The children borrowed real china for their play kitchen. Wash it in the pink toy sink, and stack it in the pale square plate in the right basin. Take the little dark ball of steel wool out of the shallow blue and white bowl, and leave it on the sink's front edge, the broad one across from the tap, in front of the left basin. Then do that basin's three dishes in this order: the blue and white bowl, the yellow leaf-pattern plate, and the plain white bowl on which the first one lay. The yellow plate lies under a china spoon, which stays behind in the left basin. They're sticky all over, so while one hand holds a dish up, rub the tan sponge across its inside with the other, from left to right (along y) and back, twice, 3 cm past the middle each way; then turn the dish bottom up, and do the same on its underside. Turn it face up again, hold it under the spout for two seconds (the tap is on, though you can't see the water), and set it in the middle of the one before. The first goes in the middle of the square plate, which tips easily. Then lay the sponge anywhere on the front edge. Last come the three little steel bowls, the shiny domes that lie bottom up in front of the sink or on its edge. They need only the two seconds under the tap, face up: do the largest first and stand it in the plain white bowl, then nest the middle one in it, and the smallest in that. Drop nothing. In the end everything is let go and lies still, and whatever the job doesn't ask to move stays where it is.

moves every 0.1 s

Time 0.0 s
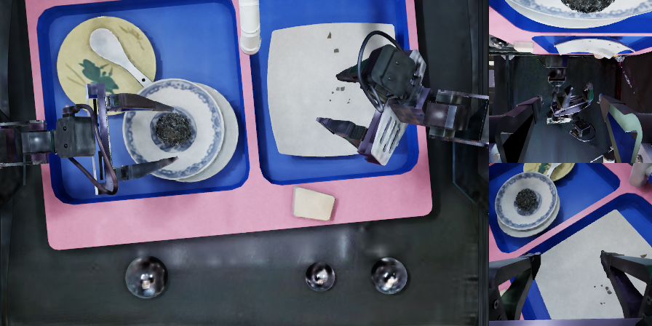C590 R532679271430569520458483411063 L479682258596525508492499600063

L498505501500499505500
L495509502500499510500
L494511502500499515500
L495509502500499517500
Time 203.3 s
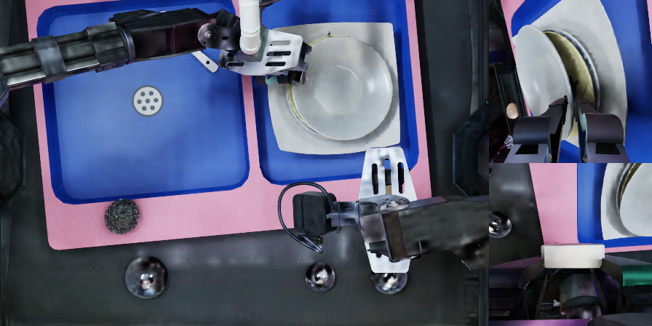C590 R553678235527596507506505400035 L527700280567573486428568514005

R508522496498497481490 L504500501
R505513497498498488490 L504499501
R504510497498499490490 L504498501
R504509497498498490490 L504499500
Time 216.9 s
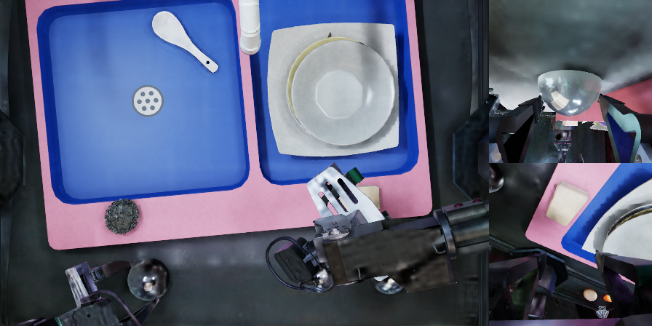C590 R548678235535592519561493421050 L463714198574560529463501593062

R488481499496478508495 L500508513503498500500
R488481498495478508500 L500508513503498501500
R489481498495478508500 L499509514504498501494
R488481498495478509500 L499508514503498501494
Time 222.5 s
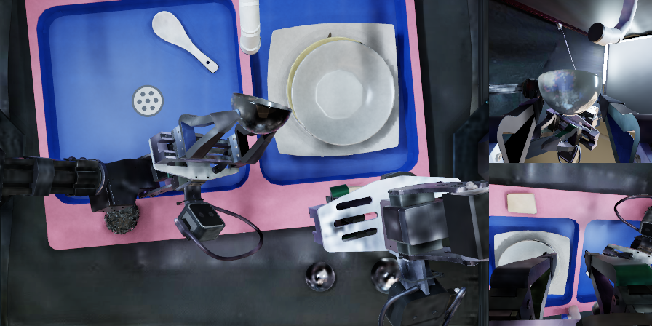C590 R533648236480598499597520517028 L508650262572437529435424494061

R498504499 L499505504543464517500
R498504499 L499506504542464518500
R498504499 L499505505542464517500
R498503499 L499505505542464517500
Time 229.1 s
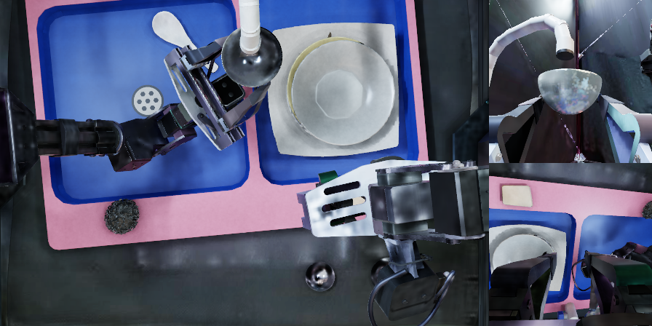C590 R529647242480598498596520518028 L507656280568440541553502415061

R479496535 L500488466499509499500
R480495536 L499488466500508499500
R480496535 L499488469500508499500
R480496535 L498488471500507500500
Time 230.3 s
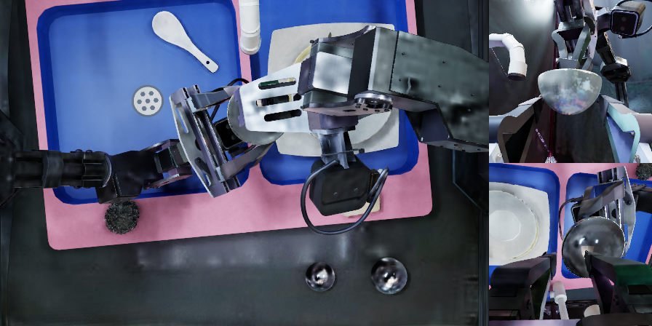C590 R515647264479598499596521516028 L508651263573440531541502409061

R499514499 L496497498
R500514498 L496497498
R500514498 L496497498
R499514498 L496497498
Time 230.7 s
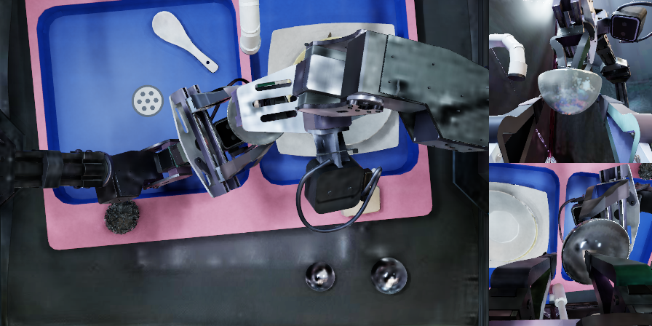C590 R514650264479598499596521516028 L508651263573440531541502409061

R500511498 L496497498
R501508498 L496497497
R502507497 L496497497
R501506498499499498494 L496497497
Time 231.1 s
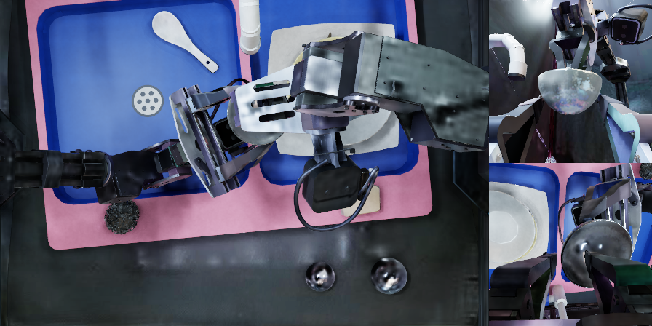C590 R514652264479598499596521516027 L508651263573440531541502409061

R501506498499499498494 L496498498
R501506499500499498488 L496497497
R502505499500500499488 L496498498
R501505499500500499489 L496498498
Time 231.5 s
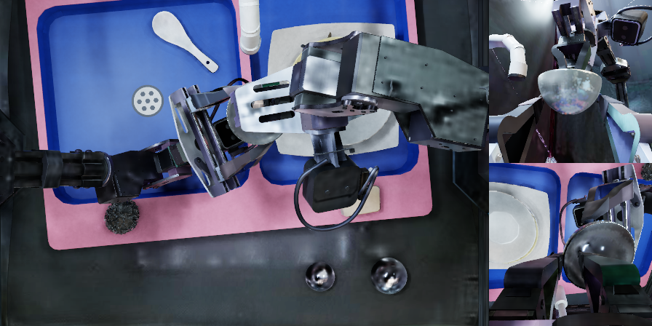C590 R514652264480598499597520517013 L508651263573440532541502409061

R500504498500500499492 L496498498
R500503498500499500493 L497497497
R500504497500499500494 L498497497
R500503497500500500495 L498498497
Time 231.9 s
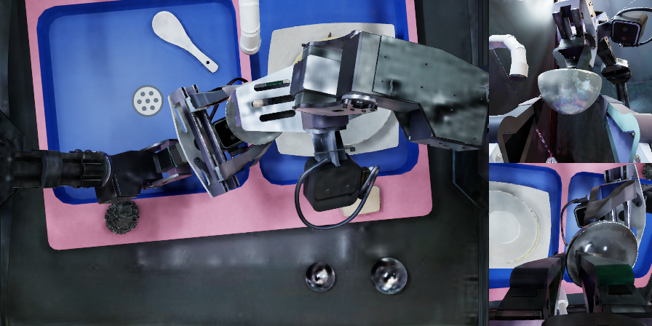C590 R515652265480598499597520517008 L508651263573439532541502409061

R500504497499500499495 L498498497
R500504497499499499504 L498498497
R500503497 L498497497
R499503498 L497498498
R499503498 L497498497
R500503498 L497497497
R499503497 L497497497
R499503497 L497498497
R499503497 L497498497
R499503497 L497498497
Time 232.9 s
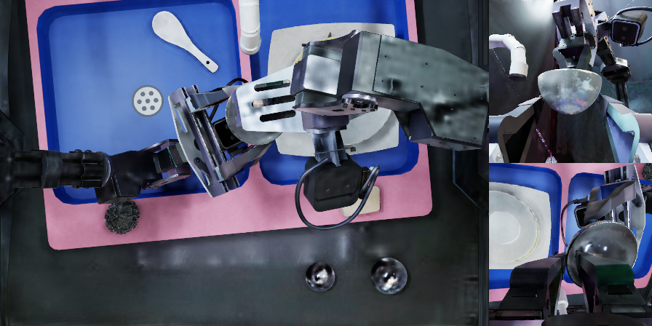C590 R515652264480598498597520517008 L508651263573440532541502409060

R500503498 L497497498
R500503498 L498497498
R500503498 L499497498
R501504499 L499498498
R500503499 L499497498499501499514
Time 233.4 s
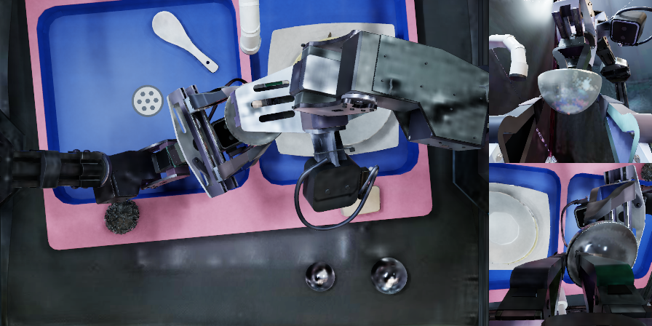C590 R514652264480598498596520517008 L508651263574440531541502409060

R500504499 L499497498
R500503499 L498497498
R501503499 L498497498
R508494501 L498497497
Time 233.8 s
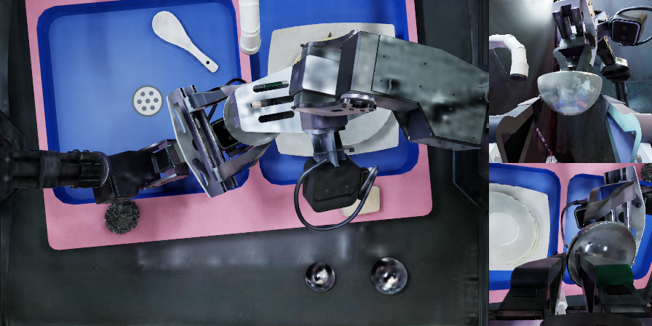C590 R514652264480598497596520517007 L508651263574440532541502409062

R515486503 L499497497
R528489508 L494498495
R537494512 L490497495
R543501515501502501504 L488498494
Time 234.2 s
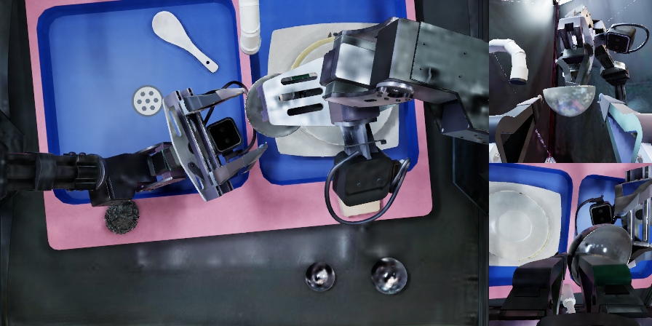C590 R523650266481598498596519518006 L506650262573439531540502409063

R543506513 L481499493
R542509511 L475498491
R541510511 L473498490
R539515511 L477493491
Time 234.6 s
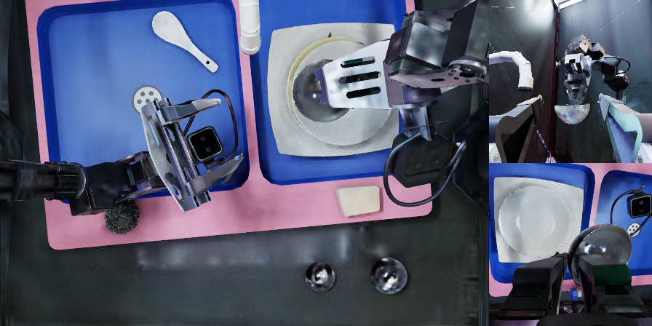C590 R537653271480598498596520518005 L498649258573439531540502408063

R537521511 L481488493
R529520508 L486488496
R524526507 L493496498486512495500
R522533507 L498501500472523490500
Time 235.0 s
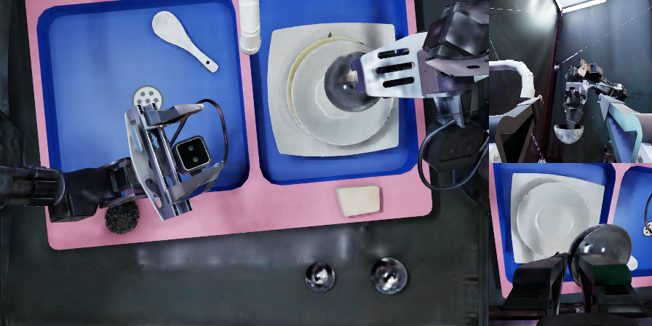C590 R546660274479598498596521518005 L494645257573438531531490406063

R518530506 L500504501473522491500
R513533505 L500504500474522491500
R509538504 L500504500472524489500
R507540503 L500503501472524489500
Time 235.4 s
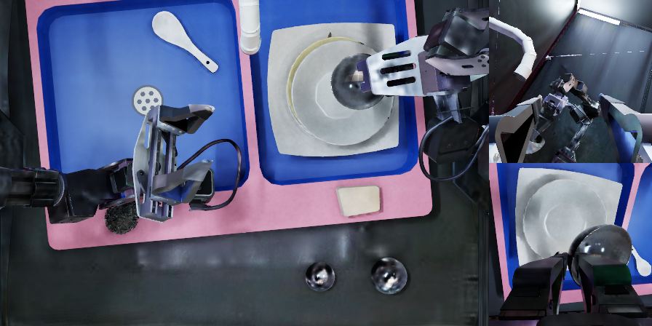C590 R550671276479598499596521518005 L493645257572438530498455411063

R506542503 L501504499471524489500
R504544503 L501504500470525489500
R503545503 L501503499470525489500
R504547502 L501503501466528487500
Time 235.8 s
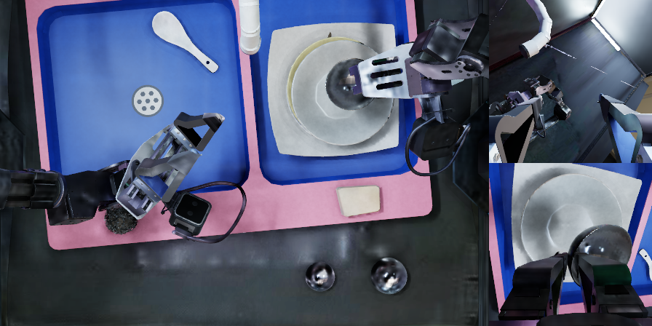C590 R550684277479598499596521518005 L494646257572437529463429440063

R504547502 L500502500462532485500
R505535501 L501503501472523490500
R504529500 L501502500471524489500
R505528500 L500504501463531486500
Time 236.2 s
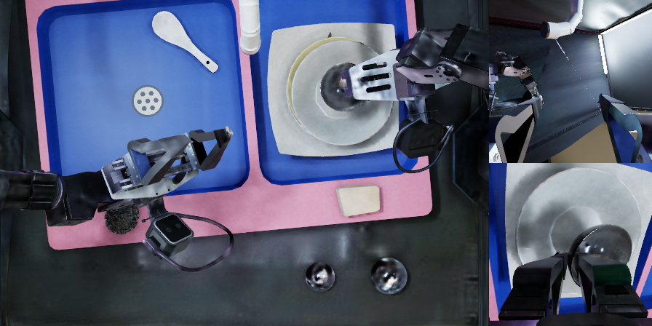C590 R550695277479598499596521518005 L494646257571436529436424489063

R505527500 L500504500457536483500
R505523500 L500504501456537483500
R505516499 L500504501456537483500
R505510499 L500504501456537483500
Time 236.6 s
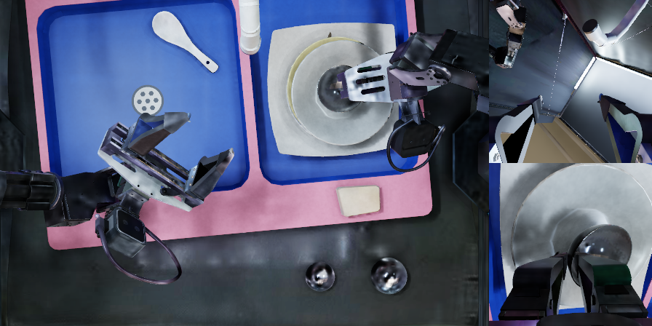C590 R550700278478598499596521517005 L494646257570435530433455559063

R505507499499500497514 L500505502456537484500
R505506499499500498509 L500505501456537484500
R505505499 L505509498473520493500
R505504499 L510511494490502503500
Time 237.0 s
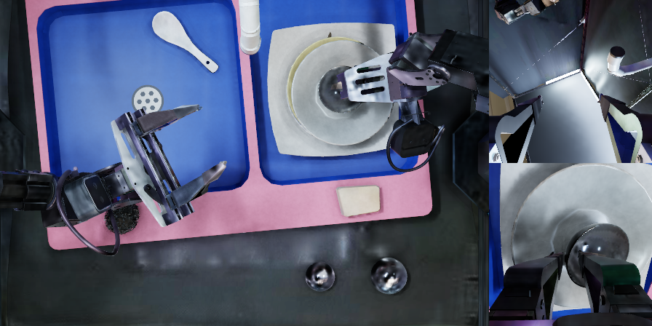C590 R550700277479598499596521518015 L495646256570437533455498589063

R505497499 L519518486498492511500
R505490499 L526522479500488515500
R503475499 L529526477500487518500
R501464499 L529527478499487518500
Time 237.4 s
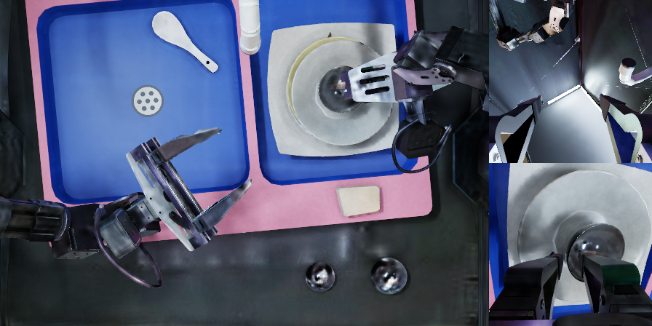C590 R551695277480598498596520518015 L502651250574448544444490582063

R500470499 L522522485498491513500
R496471491 L521522485497492513500
R493469484 L522521485496491514500
R491470481 L522522483496493514500
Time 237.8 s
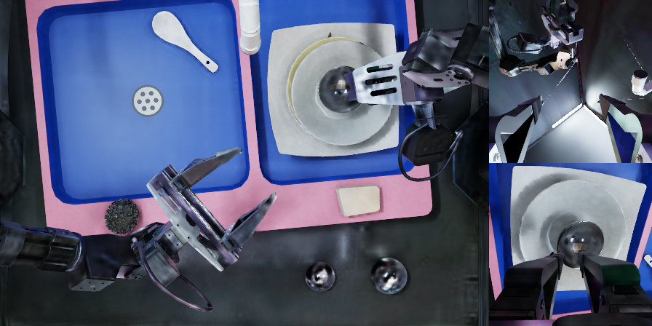C590 R550685274480598498597520516015 L509656245575462554437483576063

R490471477 L521520483496494513500
R488473474 L521520484495495513500
R486472470 L521520484494495513500
R490480478 L516516487495497509500
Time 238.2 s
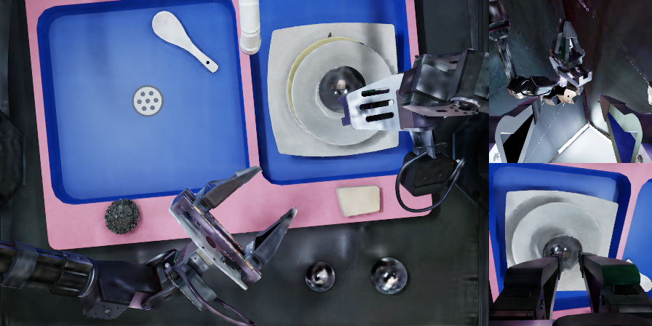C590 R546676266480598498597520516015 L515661240576475560435479573063

R490480479500499500507 L516517487495497509500
R488476477501500500507 L518517486495497511500
R486473472 L520518483493498512500
R490481477 L515514486494499509500
